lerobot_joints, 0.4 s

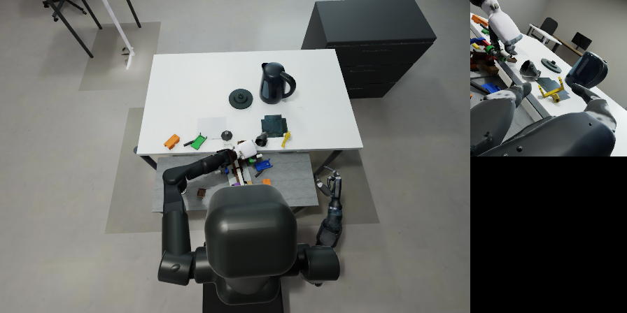R joints 9 -13 -33 -16 9 -10 14, 355 -360 156, 75 66 -2, 57 -64 51, 47, tips -1 94 169, -4 161 182, -10 98 117, -31 99 119, -48 100 120. L joints -69 21 -79 19 48 -5 -9, 516 -42 32, 38 6 -92, 23 -97 3, 10, tips -7 116 156, -7 154 165, 8 110 110, 33 113 109, 41 114 111. Camera 40 24 1092, 40 1 -92, -2 -100 -2
{"right_j1.pos": 8.9, "right_j2.pos": -13.4, "right_j3.pos": -33.3, "right_j4.pos": -16.1, "right_j5.pos": 8.8, "right_j6.pos": -9.6, "right_j7.pos": 13.7, "right_grip.pos": 52, "right_thumb_x.pos": -0.6, "right_thumb_y.pos": 93.8, "right_thumb_z.pos": 168.7, "right_index_x.pos": -4.0, "right_index_y.pos": 160.5, "right_index_z.pos": 182.0, "right_middle_x.pos": -9.6, "right_middle_y.pos": 97.7, "right_middle_z.pos": 117.0, "right_ring_x.pos": -30.6, "right_ring_y.pos": 98.9, "right_ring_z.pos": 118.9, "right_little_x.pos": -47.8, "right_little_y.pos": 100.4, "right_little_z.pos": 120.4, "left_j1.pos": -69.1, "left_j2.pos": 20.9, "left_j3.pos": -78.8, "left_j4.pos": 19.3, "left_j5.pos": 47.6, "left_j6.pos": -4.8, "left_j7.pos": -8.8, "left_grip.pos": 11, "left_thumb_x.pos": -6.8, "left_thumb_y.pos": 115.9, "left_thumb_z.pos": 156.3, "left_index_x.pos": -6.6, "left_index_y.pos": 154.4, "left_index_z.pos": 165.2, "left_middle_x.pos": 7.8, "left_middle_y.pos": 109.5, "left_middle_z.pos": 109.6, "left_ring_x.pos": 32.7, "left_ring_y.pos": 112.7, "left_ring_z.pos": 109.3, "left_little_x.pos": 41.3, "left_little_y.pos": 114.3, "left_little_z.pos": 110.9}

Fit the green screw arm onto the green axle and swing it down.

{"right_j1.pos": 8.9, "right_j2.pos": -13.4, "right_j3.pos": -33.3, "right_j4.pos": -16.1, "right_j5.pos": 8.8, "right_j6.pos": -9.6, "right_j7.pos": 13.7, "right_grip.pos": 56, "right_thumb_x.pos": -0.6, "right_thumb_y.pos": 94.7, "right_thumb_z.pos": 168.4, "right_index_x.pos": -4.0, "right_index_y.pos": 160.2, "right_index_z.pos": 182.0, "right_middle_x.pos": -9.6, "right_middle_y.pos": 97.7, "right_middle_z.pos": 117.0, "right_ring_x.pos": -30.6, "right_ring_y.pos": 98.9, "right_ring_z.pos": 118.9, "right_little_x.pos": -47.8, "right_little_y.pos": 100.4, "right_little_z.pos": 120.4, "left_j1.pos": -68.9, "left_j2.pos": 22.4, "left_j3.pos": -79.0, "left_j4.pos": 17.1, "left_j5.pos": 47.8, "left_j6.pos": -4.0, "left_j7.pos": -10.1, "left_grip.pos": 0, "left_thumb_x.pos": -6.8, "left_thumb_y.pos": 115.2, "left_thumb_z.pos": 156.6, "left_index_x.pos": -6.6, "left_index_y.pos": 154.2, "left_index_z.pos": 165.1, "left_middle_x.pos": 7.8, "left_middle_y.pos": 109.5, "left_middle_z.pos": 109.6, "left_ring_x.pos": 32.7, "left_ring_y.pos": 112.7, "left_ring_z.pos": 109.3, "left_little_x.pos": 41.3, "left_little_y.pos": 114.3, "left_little_z.pos": 110.9}
